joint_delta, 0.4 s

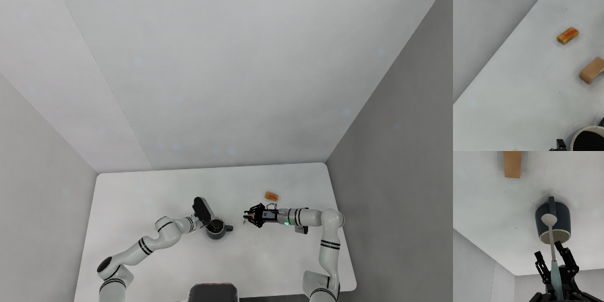R joints 26 108 121 77 73 -99 -79, 366 -103 229, 18 83 -52, -98 21 0, 12. L joints -37 -104 -63 -95 -41 70 187, 379 34 116, 34 -37 -87, -84 -54 -10, 54. Camera 52 -28 1303, 49 1 -87, 1 -100 0

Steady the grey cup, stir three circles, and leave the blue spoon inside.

R500500500500500500500488 L734498543435543254579501
